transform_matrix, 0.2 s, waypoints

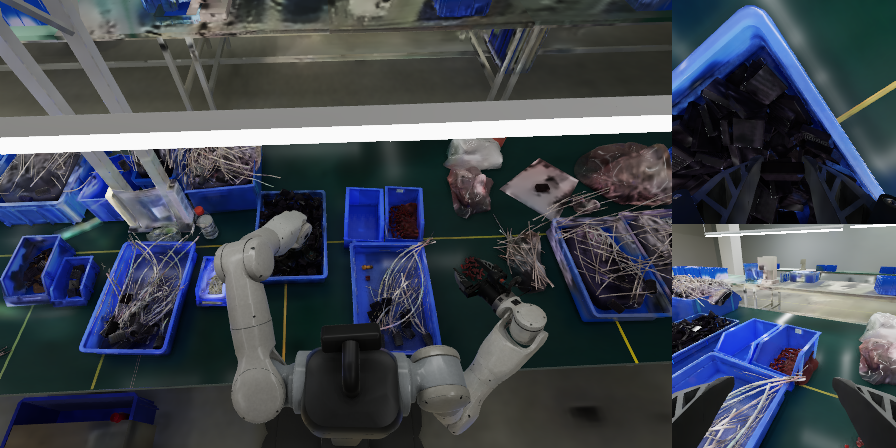R 359 -401 275, 88 37 -28, 39 -92 1, 82. L 494 168 123, 5 7 -100, -80 60 0, 33. Camera -157 36 1321, 56 -2 -83, -4 -100 -1
right matrix: 0.252 0.392 0.885 0.359 0.115 -0.920 0.374 -0.401 0.961 0.008 -0.277 0.275; gripper: 0.082
left matrix: -0.596 -0.801 0.054 0.494 -0.798 0.599 0.072 0.168 -0.090 0.000 -0.996 0.123; gripper: 0.033

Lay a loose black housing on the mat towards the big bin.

left matrix: -0.599 -0.797 0.075 0.482 -0.792 0.604 0.089 0.164 -0.116 -0.006 -0.993 0.129; gripper: 0.020
